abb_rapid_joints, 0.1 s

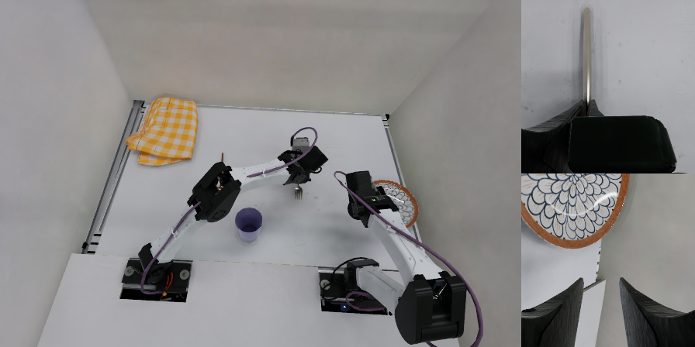R joints 10 57 36 -45 47 -18, 192 -404 126, 40 -66 -64, 14 -64 75, 36. L joints -56 140 117 -32 -30 -48, 383 -140 37, 68 -11 -72, -2 -99 13, 7. Camera -174 -11 914, 53 1 -85, 6 -100 2
T_ROB_R: MoveAbsJ [9.8,57.2,36.0,-44.8,46.6,-18.5], vmax, fine, tool0;
T_ROB_R: g_MoveTo 36.2;
T_ROB_L: MoveAbsJ [-55.6,140.5,117.2,-32.3,-30.1,-47.7], vmax, fine, tool0;
T_ROB_L: g_MoveTo 7.4;

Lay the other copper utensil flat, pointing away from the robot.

T_ROB_R: MoveAbsJ [8.5,56.2,33.7,-42.1,46.4,-23.7], vmax, fine, tool0;
T_ROB_R: g_MoveTo 35.9;
T_ROB_L: MoveAbsJ [-56.1,142.7,116.8,-28.1,-34.6,-48.1], vmax, fine, tool0;
T_ROB_L: g_MoveTo 0.0;
